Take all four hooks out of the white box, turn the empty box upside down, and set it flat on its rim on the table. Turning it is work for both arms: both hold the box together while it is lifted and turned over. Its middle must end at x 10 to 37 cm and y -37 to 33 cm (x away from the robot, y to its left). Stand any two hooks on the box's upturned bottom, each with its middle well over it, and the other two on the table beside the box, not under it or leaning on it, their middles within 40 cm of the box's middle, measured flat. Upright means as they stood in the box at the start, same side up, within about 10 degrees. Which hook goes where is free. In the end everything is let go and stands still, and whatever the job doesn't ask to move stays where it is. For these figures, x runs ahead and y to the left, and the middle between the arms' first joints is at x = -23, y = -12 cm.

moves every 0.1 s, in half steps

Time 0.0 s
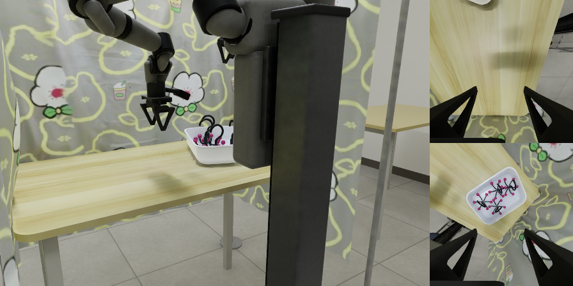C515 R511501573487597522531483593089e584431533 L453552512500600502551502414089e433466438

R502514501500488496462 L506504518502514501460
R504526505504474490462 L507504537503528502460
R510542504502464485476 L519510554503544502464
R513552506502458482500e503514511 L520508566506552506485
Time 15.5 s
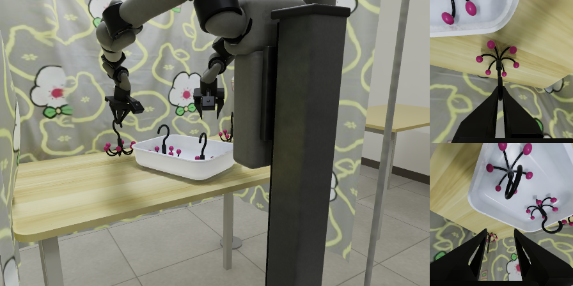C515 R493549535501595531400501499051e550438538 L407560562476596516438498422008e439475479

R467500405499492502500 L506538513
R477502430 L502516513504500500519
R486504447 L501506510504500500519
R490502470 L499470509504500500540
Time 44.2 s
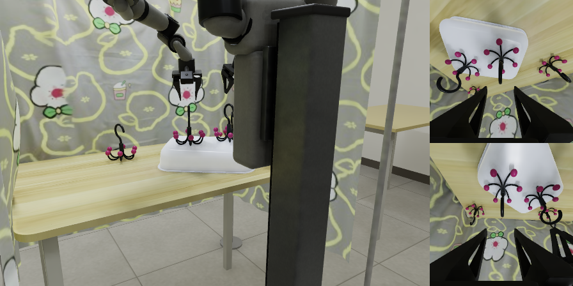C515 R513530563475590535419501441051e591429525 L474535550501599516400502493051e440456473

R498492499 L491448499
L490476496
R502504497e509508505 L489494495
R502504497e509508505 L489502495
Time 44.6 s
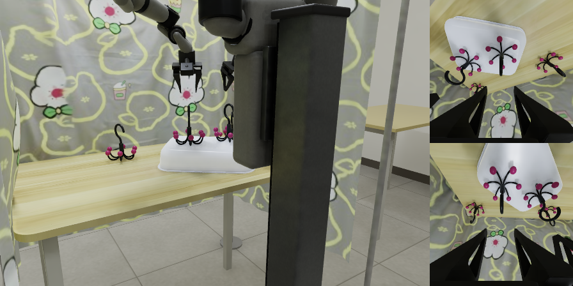C515 R513527563474590536419500442051e592429524 L475528551501599517400502493051e441452472

R502506497 L489502495
R504506498 L490502496
L491502495
L492502498
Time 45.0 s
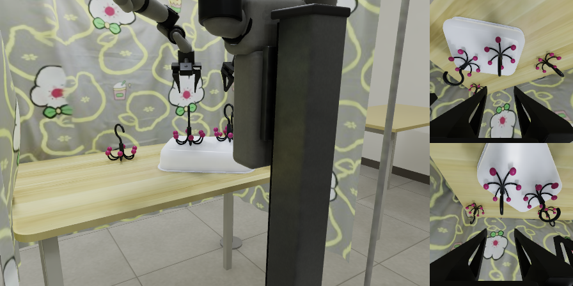C515 R513528562475590535419500442051e592429525 L474528550500599517400501493051e441452472

L497500498
hold
hold
hold
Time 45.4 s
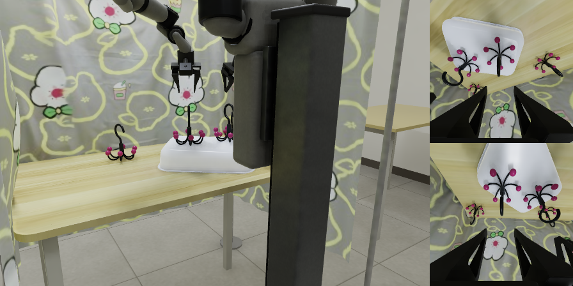C515 R513528562475590535419500442051e592430525 L473528550499599516400500493051e441452471

hold
hold
hold
hold
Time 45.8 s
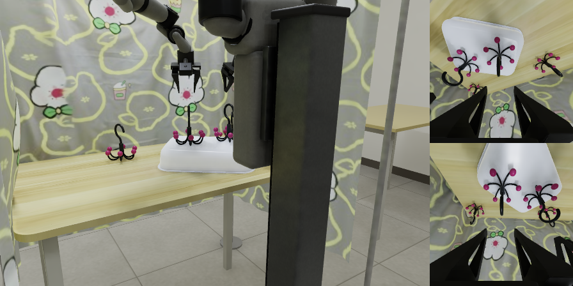C515 R513528562475590535419500442051e592430525 L473528550499599516400500493051e441452471

hold
hold
hold
hold
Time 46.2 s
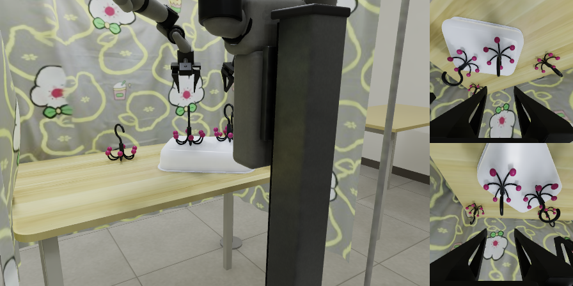C515 R513528562475590535419500442051e592430525 L473528550499599516400500493051e441452471

done
